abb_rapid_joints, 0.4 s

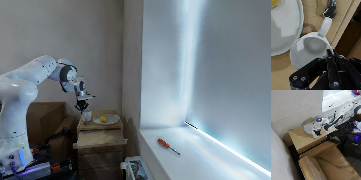R joints 24 62 16 -62 -20 124 -33, 649 428 128, 6 -2 -100, -96 28 -6, 6. Camera -208 -849 550, 79 60 -13, 61 -79 2
MoveAbsJ [24.2,61.5,15.6,-62.2,-19.7,124.3,-33.1], vmax, fine, tool0;
g_MoveTo 6.1;

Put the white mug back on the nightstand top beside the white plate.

MoveAbsJ [24.0,61.9,15.8,-62.1,-19.7,124.5,-33.7], vmax, fine, tool0;
g_MoveTo 3.4;
